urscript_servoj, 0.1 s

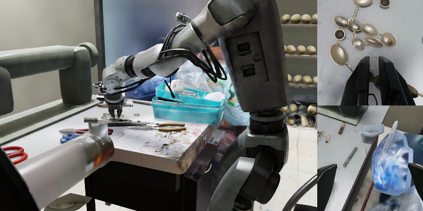R joints -31 -45 -30 -22 -11 76 80, 312 -262 219, 73 35 -59, 43 -90 -1, 82. L joints -66 18 -34 53 -3 32 -46, 378 46 12, 27 -47 -84, -86 -51 1, 10. Camera -154 808 311, 43 -86 -28, -90 -44 0
servoj([-0.5490, -0.7829, -0.5154, -0.3885, -0.1856, 1.3307, 1.4002]) # right
rq_move(0) # right
servoj([-1.1529, 0.3174, -0.6004, 0.9243, -0.0442, 0.5599, -0.8058]) # left
rq_move(225) # left

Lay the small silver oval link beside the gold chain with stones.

servoj([-1.1022, 0.3859, -0.5940, 0.6626, -0.0537, 0.7317, -0.8225]) # left
rq_move(255) # left
